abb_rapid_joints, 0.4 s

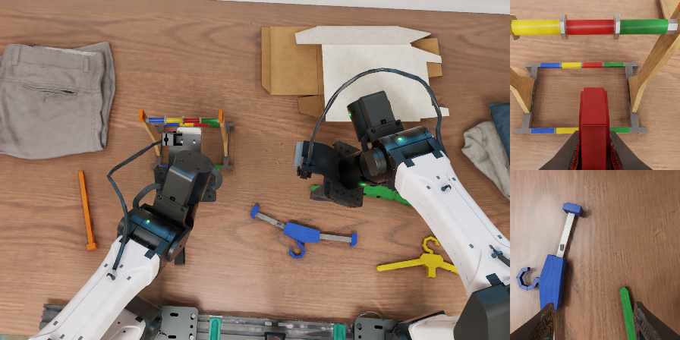R joints 22 93 67 -54 -27 -59, 268 -62 141, -2 48 -88, 99 -11 -8, 49. L joints -25 64 33 -16 -19 -20, 299 174 142, 73 3 -68, 4 -100 0, 16. Camera 48 39 921, 29 2 -96, 6 -100 0
T_ROB_R: MoveAbsJ [21.9,92.9,67.1,-54.3,-27.4,-59.3], vmax, fine, tool0;
T_ROB_R: g_MoveTo 48.6;
T_ROB_L: MoveAbsJ [-25.4,63.5,33.0,-15.9,-18.9,-19.5], vmax, fine, tool0;
T_ROB_L: g_MoveTo 15.8;

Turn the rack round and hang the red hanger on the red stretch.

T_ROB_R: MoveAbsJ [9.5,73.8,44.3,-54.6,-20.8,-69.4], vmax, fine, tool0;
T_ROB_R: g_MoveTo 49.7;
T_ROB_L: MoveAbsJ [-25.0,63.7,32.8,-15.7,-18.8,-19.1], vmax, fine, tool0;
T_ROB_L: g_MoveTo 0.0;
